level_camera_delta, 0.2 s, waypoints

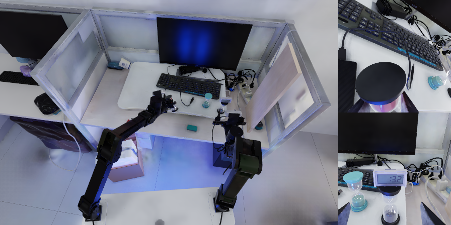R 324 812 565, 5 -1 100, 100 -2 -5, 81. L 1 848 668, 47 40 79, 80 -57 -19, 35. Camera 989, 0 82 57, 100 0 0

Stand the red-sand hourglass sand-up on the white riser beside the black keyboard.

R500500500500500500501 L511489513518516506485
